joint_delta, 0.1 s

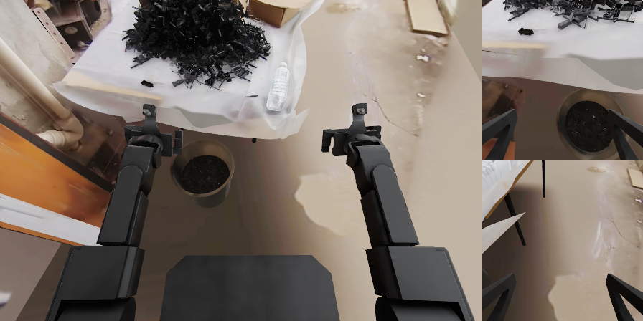R joints -5 9 -1 -87 -1 1 35, 602 -274 625, 84 -8 -54, -1 -99 13, 99. L joints 5 -9 -1 86 0 0 -33, 604 267 624, 85 7 -53, -1 -99 -16, 99. Torso joints 140. Base. Camera 219 26 1138, 49 0 -87, 0 -100 0

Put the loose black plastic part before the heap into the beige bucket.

L500500500500500500500501 B509496496
